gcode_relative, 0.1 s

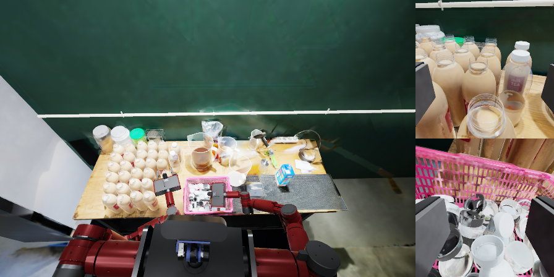R 407 3 116, 10 92 -39, 97 -1 23, 54. L 489 255 259, 93 35 -13, 36 -93 -1, 78. Camera -64 -32 1269, 64 2 -77, 5 -100 1

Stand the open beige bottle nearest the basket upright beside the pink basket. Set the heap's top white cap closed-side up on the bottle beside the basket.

T2 G91 G1 X0.1 Y0.4 Z0.3 A0.0 B0.0 C0.0 S77.5
